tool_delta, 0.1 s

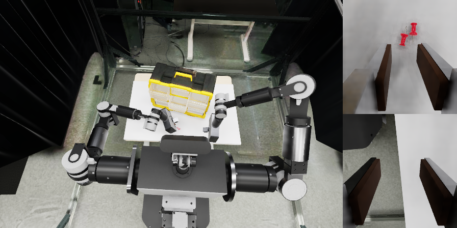R 240 1087 413, 0 100 1, 14 -1 99, 31. L 24 1161 510, 36 93 11, 29 0 -96, 20. Camera 1209, 0 89 46, 100 0 0

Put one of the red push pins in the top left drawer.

R500500500500500500499 L499500502500500500501
